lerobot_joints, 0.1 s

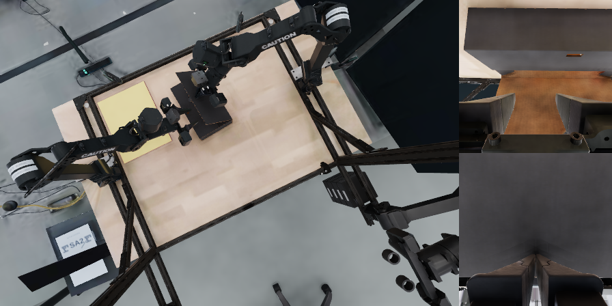R joints -19 99 69 -16 -17 -17, 106 -7 145, -6 71 -71, -100 -9 0, 0. L joints 10 89 33 27 4 2, 55 50 106, 7 -87 -49, 100 9 -1, 51. Camera -201 4 871, 8 -3 -100, -43 -90 -1
{"right_j1.pos": -18.5, "right_j2.pos": 99.0, "right_j3.pos": 68.5, "right_j4.pos": -16.4, "right_j5.pos": -16.6, "right_j6.pos": -17.4, "right_grip.pos": 0, "left_j1.pos": 9.9, "left_j2.pos": 88.8, "left_j3.pos": 33.2, "left_j4.pos": 26.8, "left_j5.pos": 4.0, "left_j6.pos": 1.8, "left_grip.pos": 63}

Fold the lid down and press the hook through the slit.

{"right_j1.pos": -17.9, "right_j2.pos": 101.6, "right_j3.pos": 71.9, "right_j4.pos": -19.2, "right_j5.pos": -15.6, "right_j6.pos": -17.3, "right_grip.pos": 0, "left_j1.pos": 9.9, "left_j2.pos": 84.2, "left_j3.pos": 32.1, "left_j4.pos": 23.5, "left_j5.pos": 4.0, "left_j6.pos": 1.9, "left_grip.pos": 66}
